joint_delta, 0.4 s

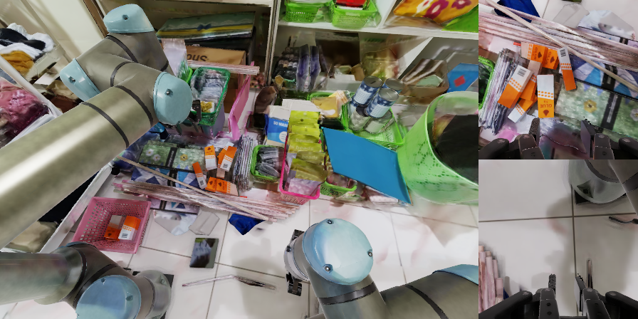R joints 110 -138 139 -93 -90 -59, 122 -118 176, 0 0 -100, -99 17 0, 24. L joints 66 -94 102 -101 -97 -36, 470 205 277, -1 -13 -99, -22 97 -12, 49. Camera 81 -1 757, 51 6 -86, 8 -100 -2

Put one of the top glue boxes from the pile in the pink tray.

R500500500500500500499 L483555546420477466501
